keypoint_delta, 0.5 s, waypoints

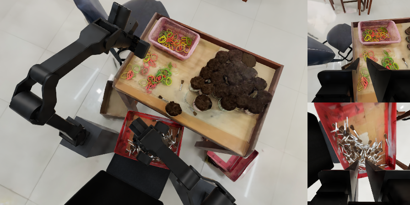R 11 800 4, 3 100 -2, 51 1 86, 16. L -73 614 418, 33 80 50, 84 -1 -54, 17. Camera 921, 1 97 24, 100 -1 0

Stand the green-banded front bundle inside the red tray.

R529380556485500480514501517 L500500500504500498496500503
